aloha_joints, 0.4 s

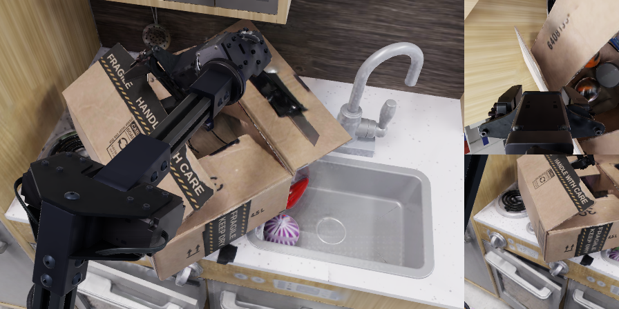R joints -11 35 -22 53 90 -15, 421 49 183, 1 81 -59, -3 -59 -81, 53. Camera 27 -161 624, 58 15 -80, 26 -97 0
[-0.186, 0.609, -0.383, 0.931, 1.572, -0.269, 1.00]

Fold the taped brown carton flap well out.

[-0.140, 0.311, -0.108, 0.969, 1.464, -0.191, 1.00]
